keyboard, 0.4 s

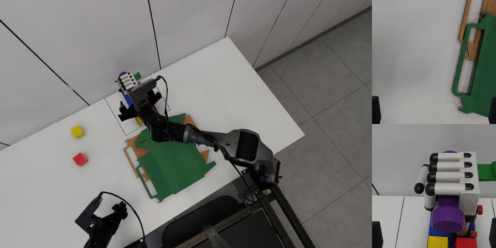R -196 766 357, -52 51 69, 82 5 58, 84. L -252 844 -49, -1 89 45, 69 -32 65, 84. Camera 1038, 0 95 31, 100 0 0

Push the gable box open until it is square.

R> d15 r16 s33 k1 q10 x6 L> a1 f12 w19 k4 q5 l8 x1
